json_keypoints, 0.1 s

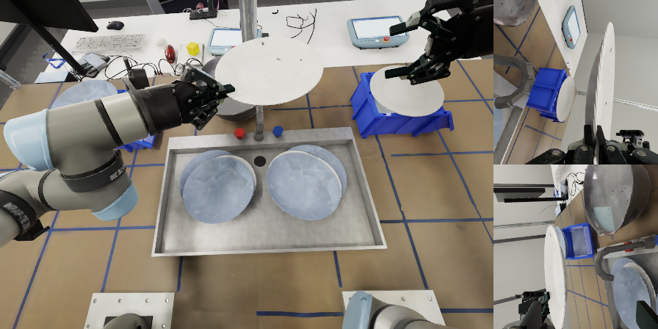R 575 -275 409, 20 89 -40, -16 -37 -91, 88. L 528 40 387, 52 -81 -28, 27 -15 95, 6. Camera 227 -10 687, 41 4 -91, -2 -100 -6
{"right": {"points": [550.9, -382.5, 457.2, 583.4, -255.1, 458.1, 565.9, -295.3, 359.9]}, "left": {"points": [465.4, 136.5, 420.3, 531.6, 37.8, 399.2, 524.6, 41.7, 374.8]}}

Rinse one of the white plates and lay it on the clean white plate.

{"right": {"points": [561.5, -307.5, 453.0, 579.6, -177.4, 460.1, 564.1, -214.3, 360.3]}, "left": {"points": [465.6, 136.6, 420.0, 531.0, 38.3, 396.4, 525.5, 41.2, 377.4]}}
